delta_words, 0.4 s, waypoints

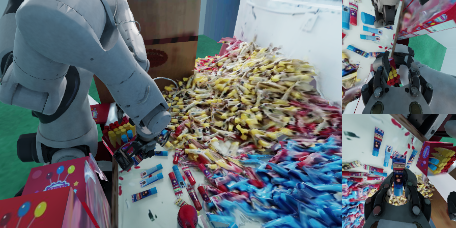R -112 557 473, -23 96 16, -66 -27 70, 21. L -183 470 567, -14 76 -63, -75 -49 -43, 44. Camera 735, 0 60 80, 100 0 0

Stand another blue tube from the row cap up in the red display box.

R left 8 up 38 away 44 tipaway 8 ccw 6 tipright 3 close 11 L right 44 up 23 away 17 tipnear 6 ccw 7 tipleft 9 open 1
